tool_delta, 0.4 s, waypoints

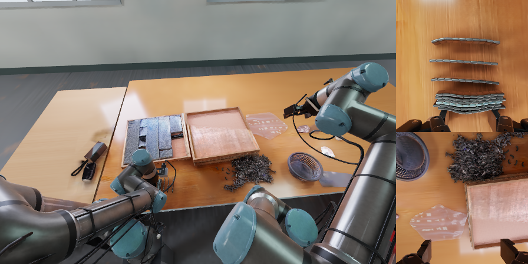R 406 513 517, -7 89 45, -100 -5 -6, 87. L -238 915 379, 0 100 0, 7 0 -100, 55. Camera 925, 0 76 64, 100 1 0

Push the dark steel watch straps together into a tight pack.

L531498499500500500499
